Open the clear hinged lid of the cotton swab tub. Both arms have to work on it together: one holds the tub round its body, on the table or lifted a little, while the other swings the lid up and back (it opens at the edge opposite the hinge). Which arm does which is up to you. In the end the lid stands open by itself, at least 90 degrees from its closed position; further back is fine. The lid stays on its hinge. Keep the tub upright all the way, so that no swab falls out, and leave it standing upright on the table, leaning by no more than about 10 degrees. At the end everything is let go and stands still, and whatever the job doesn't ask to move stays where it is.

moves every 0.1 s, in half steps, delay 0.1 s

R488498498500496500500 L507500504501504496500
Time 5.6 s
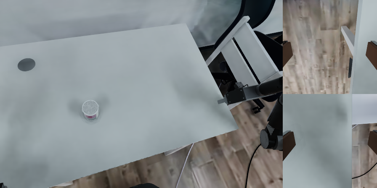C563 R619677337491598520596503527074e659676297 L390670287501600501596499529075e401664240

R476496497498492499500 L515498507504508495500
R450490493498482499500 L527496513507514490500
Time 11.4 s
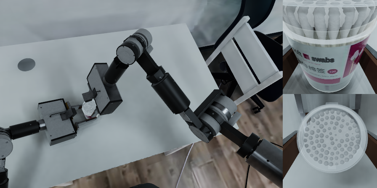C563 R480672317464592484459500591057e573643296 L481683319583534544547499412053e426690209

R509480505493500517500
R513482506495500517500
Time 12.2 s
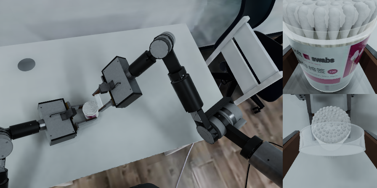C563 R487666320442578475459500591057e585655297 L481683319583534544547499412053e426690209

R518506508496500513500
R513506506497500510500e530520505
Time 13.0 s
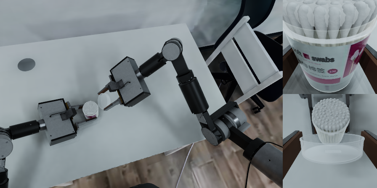C563 R490667322435571472460499591057e591661297 L481683319583534544547499412053e426690209

R500500500500500500517
R506494502500500500506 L500500500500500500521
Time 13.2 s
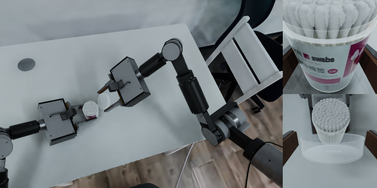C563 R490667322435571472459499591071e591661297 L481683319583534544547499412053e426690209

R511488506 L500500500500500500521e479498500
R514482509 L487496494500500500508e468500494
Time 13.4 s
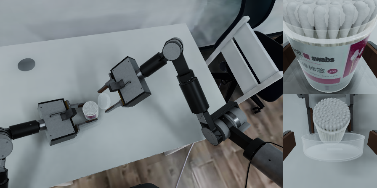C563 R491666322436571472459499591074e592661298 L481683319583534544547499412070e425690208

R518478508 L473492485
R520478510e517494520 L464484482
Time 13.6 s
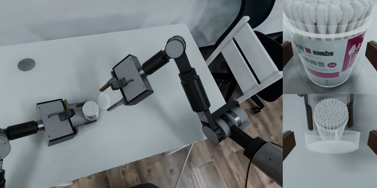C563 R493664323436571472459499591074e592660299 L479682318583534543546499411074e422690208

R520478510e517494520 L456478480
R522478511 L458472480
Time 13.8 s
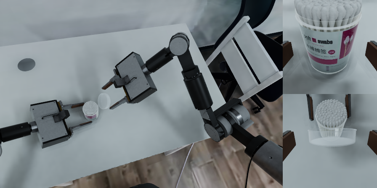C563 R495662324436571472459499591074e594659301 L475680315583534543546499411074e419690207

R520478510 L462466482
R515484507 L471470487
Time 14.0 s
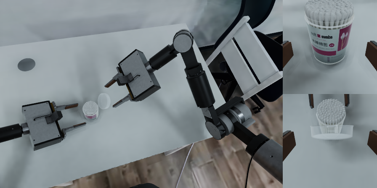C563 R498659325436571472459499591074e595658302 L471677313583534543546499411074e416690206

R509488505 L482476492
R505494504 L492488498
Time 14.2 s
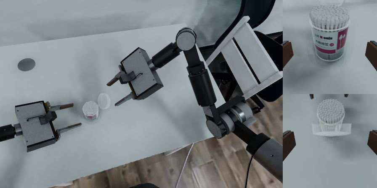C563 R499658325436571472459499591074e595658303 L468674312583534543547499411074e414690206

hold
hold
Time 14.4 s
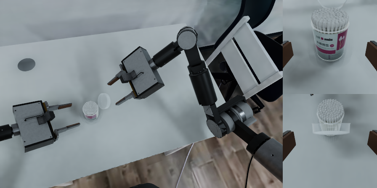C563 R499657326436571472459499591074e596658304 L467673311583534543547499412074e413689206

hold
hold
hold
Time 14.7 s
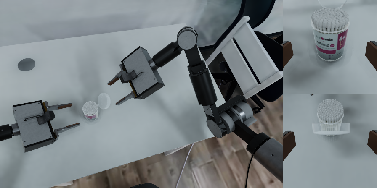C563 R499657326436571472459499591074e596658304 L467673311583534544547499412074e413689206

hold
hold
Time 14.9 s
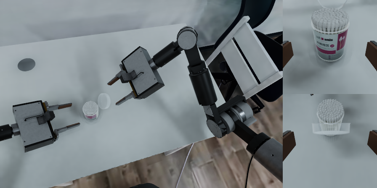C563 R499657326436571472459499591074e596658304 L467673311583534544547499412074e413689206

hold
hold
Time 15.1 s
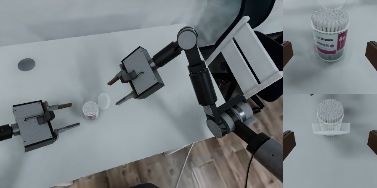C563 R499657326436571472459499591074e596658304 L467673311583534544547499412074e413689206

hold
hold
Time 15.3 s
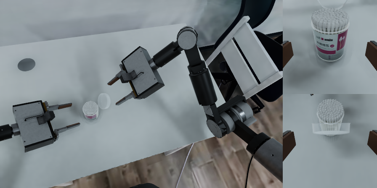C563 R499657326436571472459499591074e596658304 L467673311583534544547499412074e413689206

hold
hold
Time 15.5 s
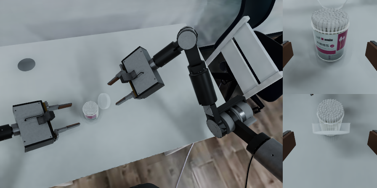C563 R499657326436571472459499591074e596658304 L467673311583534544547499412074e413689206

done
